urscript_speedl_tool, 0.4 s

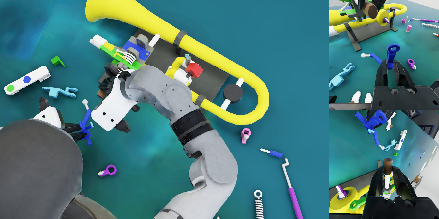R -120 810 356, -56 77 30, -66 -63 41, 18. L -179 873 285, 79 52 32, 40 -5 -91, 12. Camera 949, 0 93 36, 100 0 0

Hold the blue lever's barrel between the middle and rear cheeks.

speedl(in_tool([0.000, 0.000, 0.000, 0.00, 0.00, 0.00]), a=5) # right
rq_move(255) # right
speedl(in_tool([-0.001, -0.001, -0.001, 0.00, 0.00, 0.00]), a=5) # left
rq_move(255) # left
